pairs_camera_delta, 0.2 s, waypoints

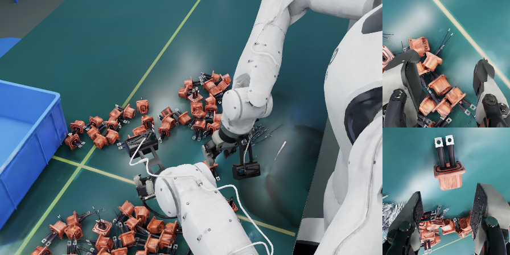R 70 84 1210, -24 58 78, -91 15 -39, 53. L -93 129 1041, -34 5 94, 88 -35 33, 54. Camera 1001, 0 -70 -72

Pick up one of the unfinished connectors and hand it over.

R: position x=-9 y=+16 z=+20 rotation rx=-0.2 ry=+0.2 rz=+0.0 grip=+1 | L: position x=+0 y=+0 z=+0 rotation rx=+0.0 ry=+0.0 rz=-0.1 grip=+1
